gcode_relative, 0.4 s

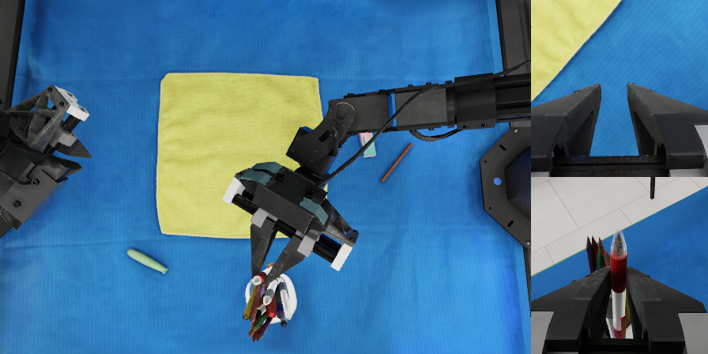R -149 -2 224, -77 43 -48, 52 85 -8, 8. L 0 251 168, 0 -37 -93, -70 66 -27, 17. Camera -162 4 791, 22 -1 -98, 1 -100 2

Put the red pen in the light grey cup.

T1 G91 G1 X-5.4 Y0.9 Z-9.5 A0.2 B-0.2 C-0.3 S0.0
T2 G91 G1 X0.0 Y0.0 Z0.0 A0.0 B0.0 C0.0 S17.4
